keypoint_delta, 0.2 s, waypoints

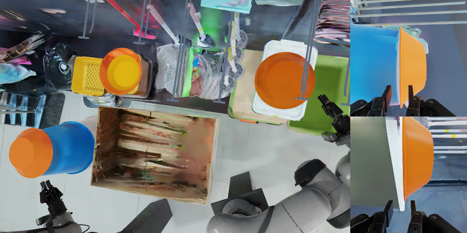R 357 1357 79, -59 -5 80, 4 -100 -3, 31. L -933 1254 -334, -53 8 84, -6 -100 5, 31. Camera 1999, -21 98 0, 98 21 0

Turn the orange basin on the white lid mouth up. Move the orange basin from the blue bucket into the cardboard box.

R498499501501494499501503500 L500500500499495499500504499
